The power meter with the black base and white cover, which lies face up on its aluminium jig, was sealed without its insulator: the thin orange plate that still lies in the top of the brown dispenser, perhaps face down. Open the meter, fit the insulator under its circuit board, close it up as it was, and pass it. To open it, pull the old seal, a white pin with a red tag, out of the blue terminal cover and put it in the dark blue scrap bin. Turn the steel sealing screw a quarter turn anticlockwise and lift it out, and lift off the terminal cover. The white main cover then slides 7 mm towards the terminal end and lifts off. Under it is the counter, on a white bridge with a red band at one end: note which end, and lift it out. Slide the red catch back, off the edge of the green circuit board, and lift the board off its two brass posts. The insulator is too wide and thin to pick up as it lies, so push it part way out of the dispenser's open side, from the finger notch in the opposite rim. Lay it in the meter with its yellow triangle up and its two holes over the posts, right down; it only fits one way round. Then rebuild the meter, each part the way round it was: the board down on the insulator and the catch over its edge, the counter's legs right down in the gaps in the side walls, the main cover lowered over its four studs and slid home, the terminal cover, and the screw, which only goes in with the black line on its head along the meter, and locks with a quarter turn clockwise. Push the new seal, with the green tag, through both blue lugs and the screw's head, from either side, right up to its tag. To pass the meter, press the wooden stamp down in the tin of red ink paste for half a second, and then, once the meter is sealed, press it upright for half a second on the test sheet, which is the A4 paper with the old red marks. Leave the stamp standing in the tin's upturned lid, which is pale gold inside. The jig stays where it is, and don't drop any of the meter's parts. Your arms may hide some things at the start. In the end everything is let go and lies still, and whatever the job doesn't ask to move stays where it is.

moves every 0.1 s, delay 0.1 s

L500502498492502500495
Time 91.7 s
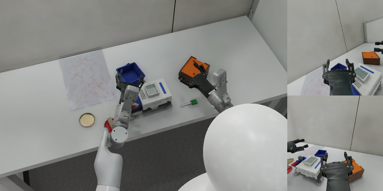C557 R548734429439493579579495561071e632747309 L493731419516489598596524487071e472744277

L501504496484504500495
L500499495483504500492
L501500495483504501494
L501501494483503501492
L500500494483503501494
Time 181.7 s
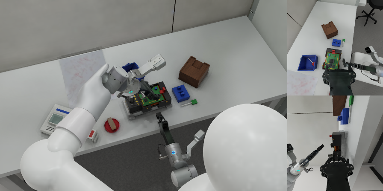C557 R520765395468500595499600500011e614751304 L512745406554576537557499418044e448681312

L481498490500495500500e487507482
L483500489500495500506e488508482
L478502486500493499506
L467503484500491499500
L482502489500495499500
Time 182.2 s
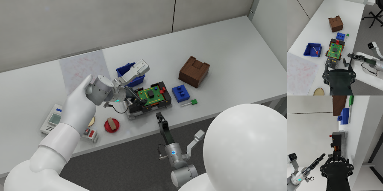C557 R520765395468500595499600500011e614751304 L498745400548576544567500426049e440683300

L482503489500495499500
L477503486500493499500
L467505484500491500500
L482503489500495500500
L482504489499495499506
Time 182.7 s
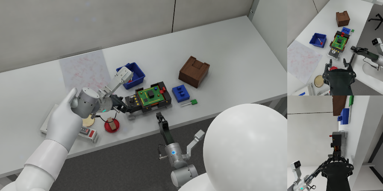C557 R520765395468500595499600500011e614751304 L486747394543576549575500434049e435683288

L476505487500493499506
L467507485500491500500
L483504490500495499500
L483504490500495499500
L477506487500494500500
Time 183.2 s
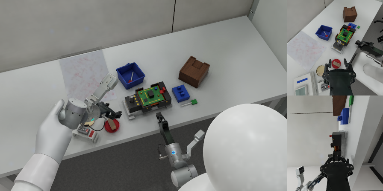C557 R520765395468500595499600500011e614751304 L473749388537576554583500444055e433683278

L468508484500491500500
L482505490500495499500
L482506489500495499500
L476508487500493500500
L470510485499492500500
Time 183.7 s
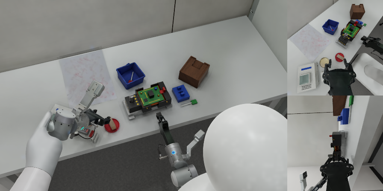C557 R520765395468500595499600500011e614751304 L461752382530576558589500454055e432684270

L483506490500495499500
L486506492500496499500e500505489
L487507492500496500500
L487507492500496500500
L490505494500497500500
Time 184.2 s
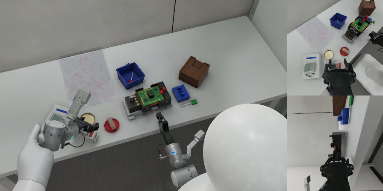C557 R520765395468500595499600500011e614751304 L452755378525576560592500462055e432684264

L493504496500497499500
L495504497
L495504497500498500500
L495503497
L496503497500498499500
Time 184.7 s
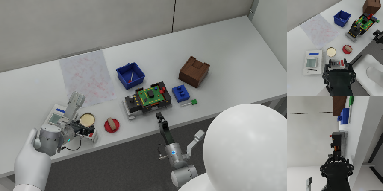C557 R520765395468500595499600500011e614751304 L448756376523576561594500465055e432684261

L495503497
L497503498
L500502499
hold
hold
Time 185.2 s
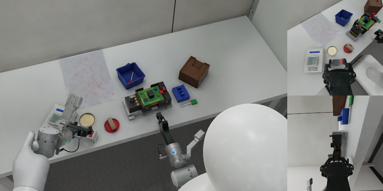C557 R520765395468500595499600500011e614751304 L447757375522576561594499467055e432684261

hold
L501506500
L501510501
L500511501
L501509501
L500508501
L501508501
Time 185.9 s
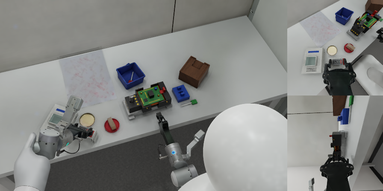C557 R520765395468500595499600500011e614751304 L447762375522576561594499467055e432685262

L501506501
L501505501
L501505501
L501504501500500501460
L501502501500500501460
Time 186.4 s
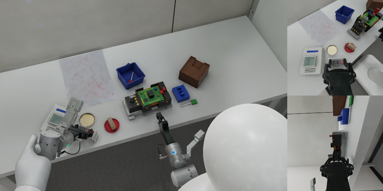C557 R520765395468500595499600500011e614751304 L446764376522576562594500467045e432686262

L503501500500501500460
L503501500500501500460
L502501500500500500460
L502501500500500500460
hold
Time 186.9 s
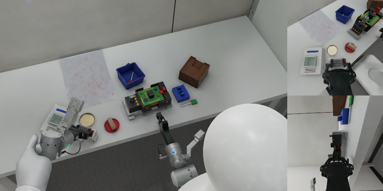C557 R520765395468500595499600500011e614751304 L446764376521576562594500467042e432686262

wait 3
L501497499
L501493499
L507480505500506500490
L514468511501512500490
L520467519502512500490
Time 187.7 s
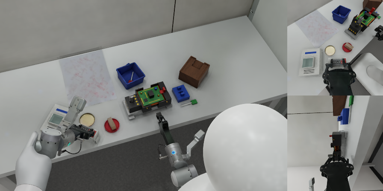C557 R520765395468500595499600500011e614751304 L451759376528576558591499458042e432685264

L524474520502511500490
L525479519502510500490
L525481520501509500490
L527483520501509501490
L528483520502510501490
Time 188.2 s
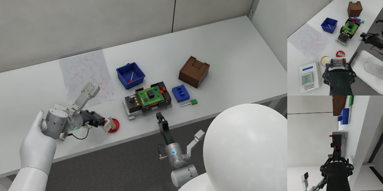C557 R520765395468500595499600500011e614751304 L464750385538576552581499442042e433685274

L528484520501510500490
L528485521501510500490
L528486520501509500490
L528488519501509500490
L529488520501510500490e509503529
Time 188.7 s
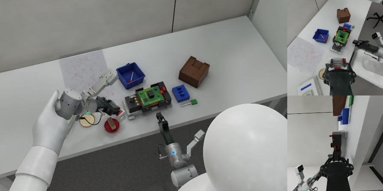C557 R520765395468500595499600500011e614751304 L479745393547576545570498428042e436684288

L528488520502510500490e511503529
L529490520501509500490
L529491520501510500490
L530490520501510500490
L528492520501509500490
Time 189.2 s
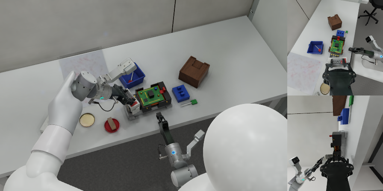C557 R520765395468500595499600500011e614751304 L494742402555576535555499417042e442684303

L530492521501510500490
L529493520501510500490
L516494513501505500490
L512498511501504500490
L513501511501505500490
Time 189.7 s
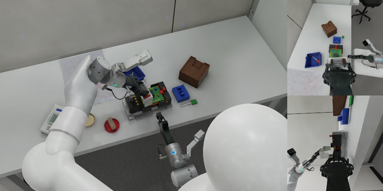C557 R520765395468500595499600500011e614751304 L505740409559576528544499410042e451683316

L517501511501506500490
L512501509501504500490
L509501508501503500490
L507501506500503500490
L506500506
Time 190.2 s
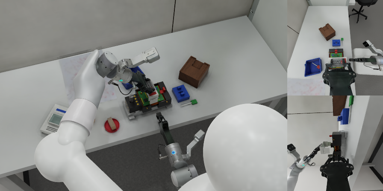C557 R520765395468500595499600500011e614751304 L512742413562576523536499407042e456684321

L503499504
L501501502
L499504502
L499506502
L499504502
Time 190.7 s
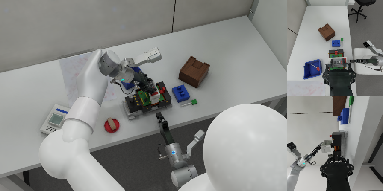C557 R520765395468500595499600500011e614751304 L513744414562576522535499406042e458685323

L499501501
L499499502
L499499501
L499499501
L499498501
L498498501
L499499501
hold
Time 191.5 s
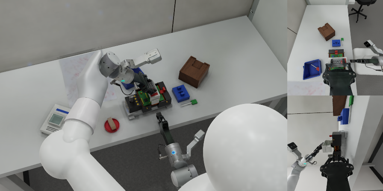C557 R520765395468500595499600500011e614751304 L513744414561576523536499407042e458685323

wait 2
L500500501501501500490
L499501502
L499505501
L501508500
L502510499
L501510499
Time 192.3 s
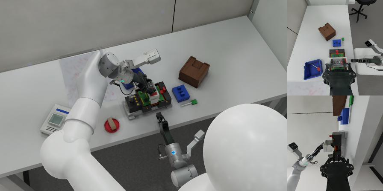C557 R520765395468500595499600500011e614751304 L512746414562575523535500406042e459686323

L501510499
L501510499
L501510499
L500510499
L500510499
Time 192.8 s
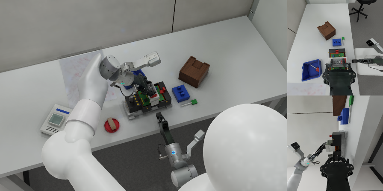C557 R520765395468500595499600500011e614751304 L513749414562575523535500406042e459688323

L500510499
L501511499
L501511499
L501508499e502498502
L500505500e502496502
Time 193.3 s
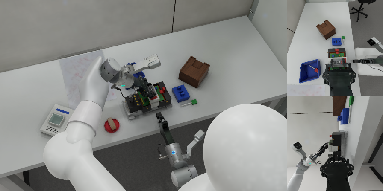C557 R520765395468500595499600500011e614751304 L513753414562575523535500406042e460689324

hold
hold
hold
hold
L500500500500500501514
L500500500500500501514
